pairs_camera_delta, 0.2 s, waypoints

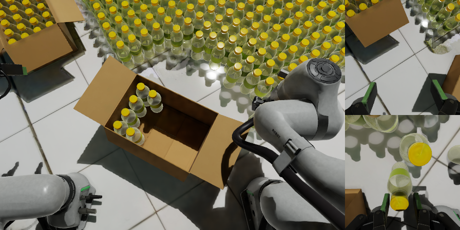R 329 4 781, 3 29 96, 89 43 -16, 45. L -470 -125 630, 6 -17 98, 100 -3 -6, 90. Camera 925, -3 -28 -96

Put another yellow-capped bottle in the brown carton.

R: position x=-2 y=-1 z=-1 rotation rx=-0.1 ry=-0.2 rz=+0.3 grip=+1
